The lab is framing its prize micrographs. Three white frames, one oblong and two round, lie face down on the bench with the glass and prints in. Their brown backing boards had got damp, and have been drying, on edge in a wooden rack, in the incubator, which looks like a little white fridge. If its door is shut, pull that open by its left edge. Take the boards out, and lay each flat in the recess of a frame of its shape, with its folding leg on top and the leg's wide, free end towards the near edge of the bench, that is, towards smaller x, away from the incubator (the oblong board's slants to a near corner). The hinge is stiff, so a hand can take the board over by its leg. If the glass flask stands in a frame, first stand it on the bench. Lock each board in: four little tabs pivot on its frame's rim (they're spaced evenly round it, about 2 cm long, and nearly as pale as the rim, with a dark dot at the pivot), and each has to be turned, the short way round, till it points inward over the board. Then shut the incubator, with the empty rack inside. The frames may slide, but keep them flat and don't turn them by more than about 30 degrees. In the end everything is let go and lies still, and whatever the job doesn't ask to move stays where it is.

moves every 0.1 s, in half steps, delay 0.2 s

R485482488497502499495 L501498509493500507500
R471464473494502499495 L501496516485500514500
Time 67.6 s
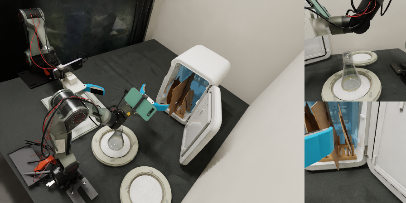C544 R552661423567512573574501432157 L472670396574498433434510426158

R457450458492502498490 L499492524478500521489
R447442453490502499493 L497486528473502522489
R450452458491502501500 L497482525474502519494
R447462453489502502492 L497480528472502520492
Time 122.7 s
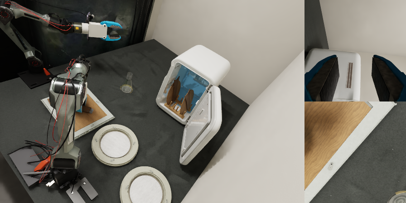C544 R454712421500600505511495599038 L488636521596498530494401511049

R500500493497500499528
R501502487496500500521
R500504486496500500512
R501504483
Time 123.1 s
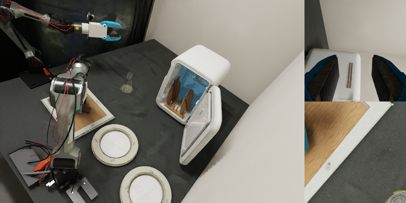C544 R454712422500600506511494599061 L488636521596498530494401511049

R499504484
R499504484
R499504484
R499508484
R500514486
R500514486
R500512488
R500512488
R500512488
R500512488
R500512488
R500512488
R500510488
R500510488
R500512488
R500512488
R500510488
R500510488
R500504488
R500496488
R499486487
R499476484
R499470487498500501500
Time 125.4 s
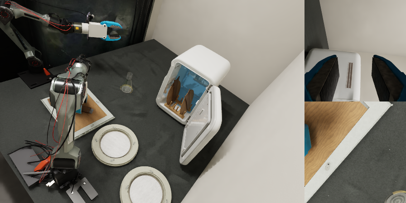C544 R454712422500600505511495599068 L488636521596498530494401511049

R499462506508502502500
R503452517517502501500
R508442516522504501500
R531442504522510498490
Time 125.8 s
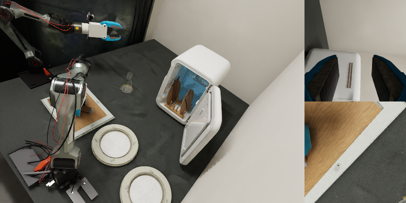C544 R454712417500600499510501599068 L488636521596498530494401511049

R552444493522518498490
R547454503521516496495
R554460506522516493486
R562464504522518493486
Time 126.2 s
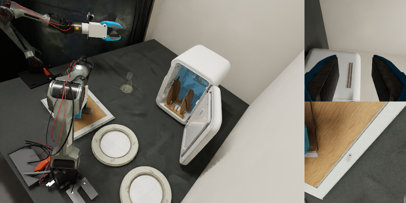C544 R457709410500600499515501599060 L488636521596498530494401511049

R574468493521524492492
R562468508521518492500
R562470508522520491486
R567474505522522491486
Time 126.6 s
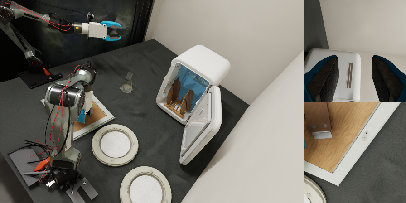C544 R465709401501600497525502597046 L488636521596498530494401511049

R574474501521524489493
R566474508520520490500
R557476516520516490491
R551480520521514489491
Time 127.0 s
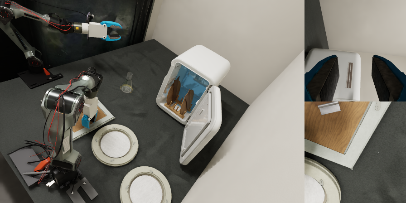C544 R473710394503600496535502593032 L488636521596498530494401511049

R547480522521514489500
R543480527520512490500
R541478531521510492500
R537478533520508490500
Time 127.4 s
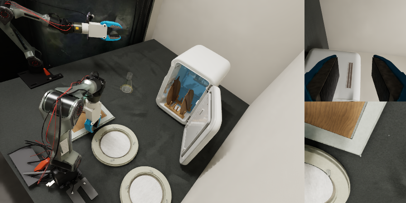C544 R477712389505600495542502591024 L488636521596498530494401511049

R535482532520506490500
R531486535520504490500
R531488535520504490500
R531490535518504491500
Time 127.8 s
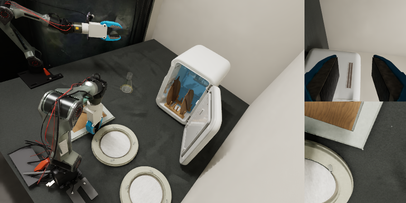C544 R479712388505600496546501589024 L488636521596498530494401511049

R531490535516504492500
R530490533516502492500
R530488533515502490500
R530488533515502490500
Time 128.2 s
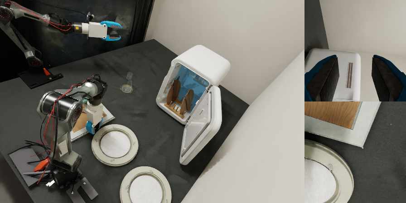C544 R480712388505600497547500588023 L488636521596498530494401511049

R530488533515500490500
R530488533515500490500
R530488533515500490500
R530488533515502490500
R530488533515502490500
R530488533515500490500
R530488533515500490500
R530488533515500490500
R530488533515502490500
R500500500500500500500
hold
R504498502
R506498506
R506496506
R505494504
R505492504
R505488504
R510480508502500496500
R512474511503498493500
R520470525508498486500
R529466543513500480500
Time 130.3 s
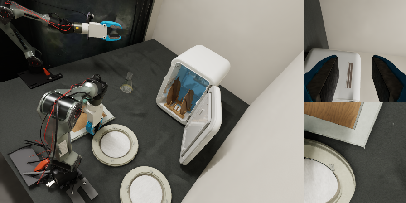C544 R479712386504600495547503588023 L488636521596498530494401511049

R535464556518500479500
R535468559519500481500
R530474559520498483500
R527478561521498484500
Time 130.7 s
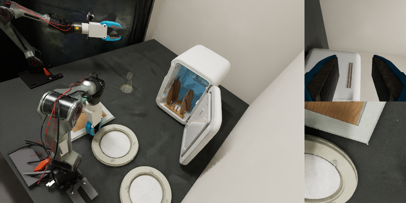C544 R480712385509599492547503588023 L488636521596498530494401511049

R524484561522498486500
R522488557522500491500
R519490552521500492500
R517486546519498493500
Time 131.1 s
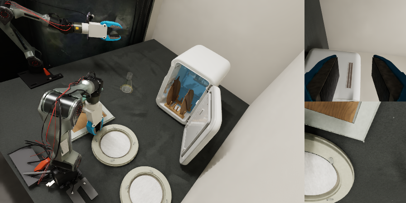C544 R482712387514599492547500588023 L488636521596498530494401511049

R516484544517498494500
R516484544517498494500
R516484544517498494500
R516484544517498494500
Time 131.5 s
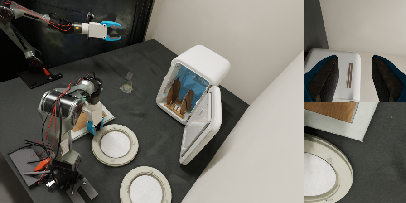C544 R482712387515599493547500588023 L488636521596498530494401511049

R516484544517498494500
R515484543517498494500
R510486531514498496500
R505486518508500497500
R500488507
R498492501
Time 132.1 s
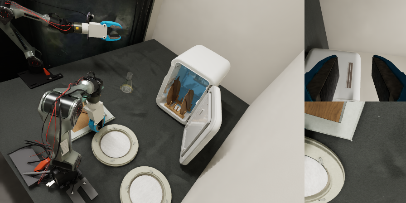C544 R484712392517599499547493588023 L488636521596498530494401511049

R498492501
R498496501
hold
hold
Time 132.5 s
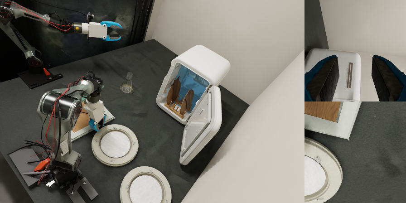C544 R484711393518598501546491588023 L488636521596498530494401511049

R500500496
R500500496
hold
hold
hold
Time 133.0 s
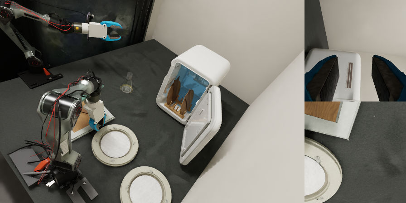C544 R484711393518598501546491588023 L488636521596498530494401511049

hold
R498508497
R496516493498500501500
R496514493
R496512493
R496510498
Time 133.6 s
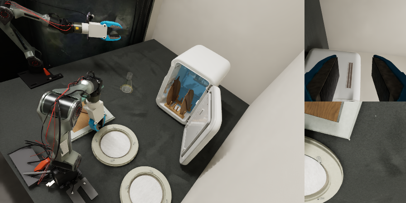C544 R484711392518598500546492588023 L488636521596498530494401511049

R497510499
R493510500
R490508504
R489506505
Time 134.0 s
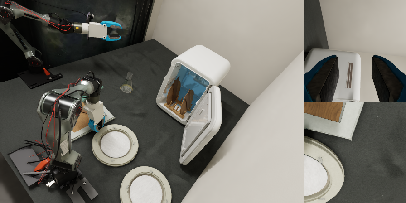C544 R484712392518598500546492588023 L488636521596498530494401511049

R489504505
R490504504499502503500
R490506504499506503500
R489504502499514503500
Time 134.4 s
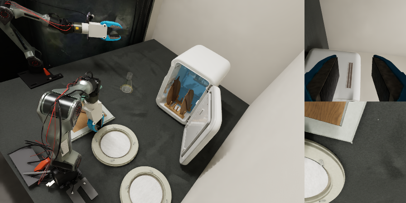C544 R482712392517598500546492588023 L488636521596498530494401511049

R489504502500522500500
R488504503498528501500
R486504504499530503500
R485506507499530503500
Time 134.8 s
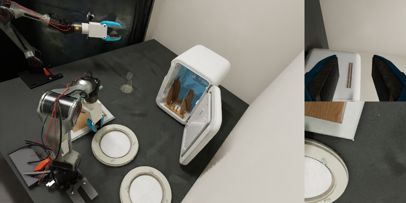C544 R482712392518598499553492585023 L488636521596498530494401511049

R485506507499530503500
R486506509499522503500
R489506509499512503500
R492506510
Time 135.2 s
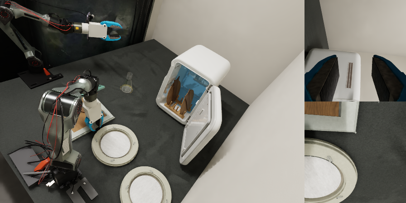C544 R480712392517598496566491575023 L488636521596498530494401511049

R493506511
R491506513
R492506514
R492506514
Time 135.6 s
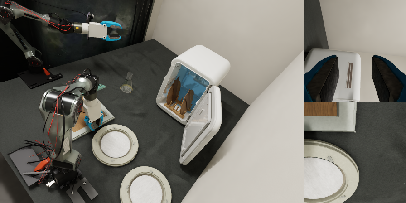C544 R480712393517598496568491573023 L488636521596498530494401511049

R492506514
R492506517
R492506517
R492506514
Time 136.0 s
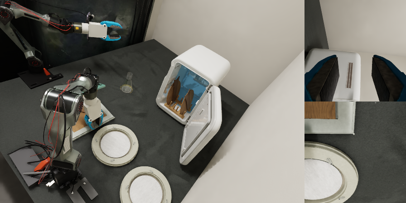C544 R480712395517598495568492573023 L488636521596498530494401511049

R495506510
R495506508
R495506508
R495504503
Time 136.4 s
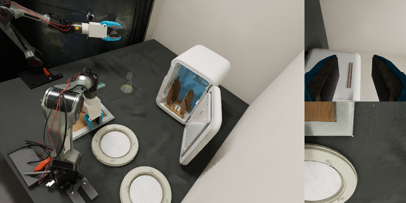C544 R479712396517598495568492573023 L488636521596498530494401511049

R494502502
R494496499
R494494499
R492484498501498502500
R489474498501496502500
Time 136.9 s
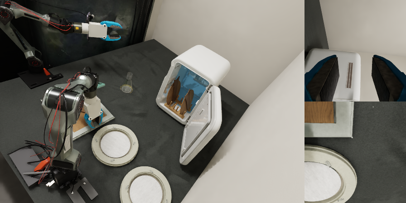C544 R479712397516599495568492573023 L488636521596498530494401511049

R471470499502484503500
R455466496503472505500
R437472495504460507500
R427476494507452507500
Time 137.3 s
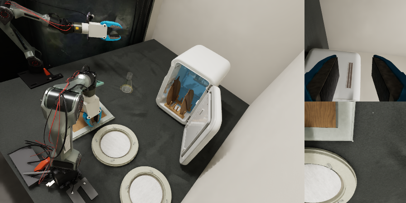C544 R476710398515599497566492575023 L488636521596498530494401511049

R424482492507450507500
R421486488505448508500
R420490489505448508500
R419490492506448510500
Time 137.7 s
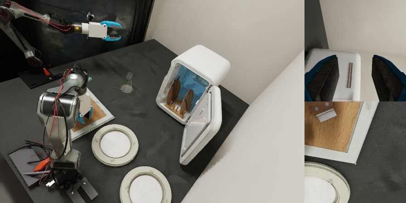C544 R464707398510599504546492589023 L488636521596498530494401511049

R419490495508448509500
R418490497508448509500
R417492500508448509500
R419492499508450509500
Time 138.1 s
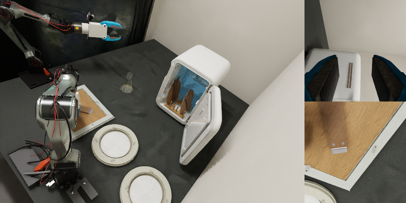C544 R450707397503600508519492598023 L488636521596498530494401511049

R443492500507466507500
R451494500506470506500
R454496503506472506500
R453498504506470506500
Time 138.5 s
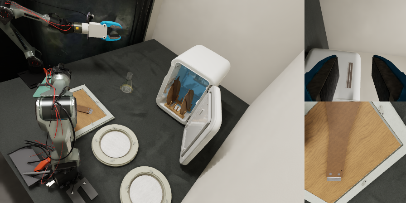C544 R438706397496599511496489599023 L488636521596498530494401511049

R464498504505478504500
R472502504505482504500
R479506504504486502500
R481510503504486502500
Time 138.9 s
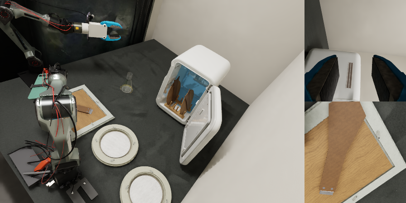C544 R431707397492599512484487598023 L488636521596498530494401511049

R484512501501488502500
R492514498501492502500
R497516495
R501518494
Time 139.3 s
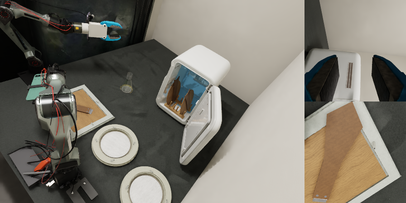C544 R428708398490599513478485597023 L488636521596498530494401511049

R502514496
R502510496
R502504496
R502502496
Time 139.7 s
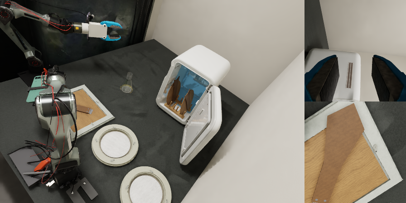C544 R428711397490599513478485596023 L488636521596498530494401511049

R502500496
hold
hold
hold
hold
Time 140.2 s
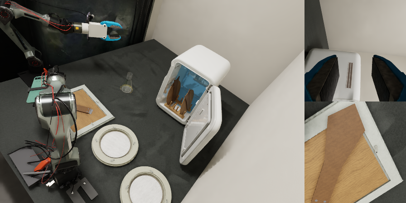C544 R428711397490599512477485596023 L488636521596498530494401511049

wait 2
R498504501
R498510504
R498510504
R499508506
